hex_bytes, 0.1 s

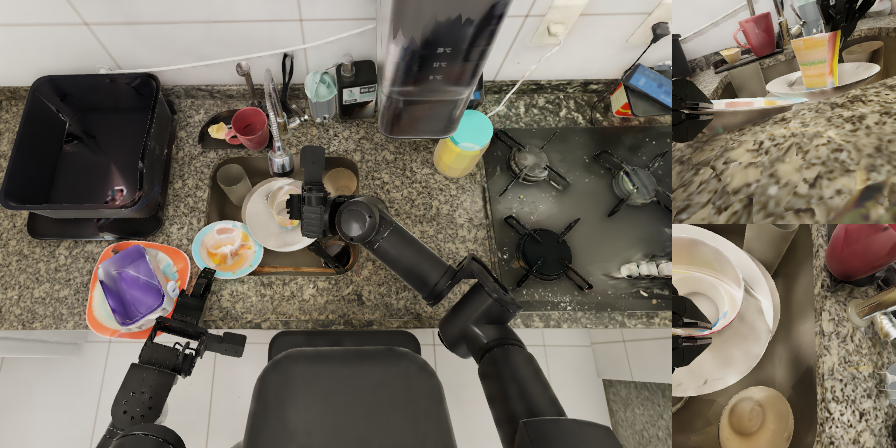R -101 895 364, -23 87 44, 97 22 6, 6. L -309 885 189, 11 48 87, -33 84 -43, 2. Camera 1048, -2 94 33, 100 2 0

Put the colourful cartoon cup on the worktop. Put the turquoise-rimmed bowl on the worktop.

82A86376381283C7EEFFF7F37C47E87BA7E884AFFF
